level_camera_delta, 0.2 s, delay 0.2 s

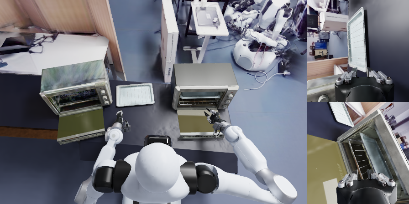R 404 1139 642, -31 47 83, 30 -78 55, 29. L -215 1207 663, 0 50 87, 2 87 -50, 27. Camera 1312, 2 85 53, 100 -2 0

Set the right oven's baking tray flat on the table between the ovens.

R536480568503479472499 L469484477501500502501
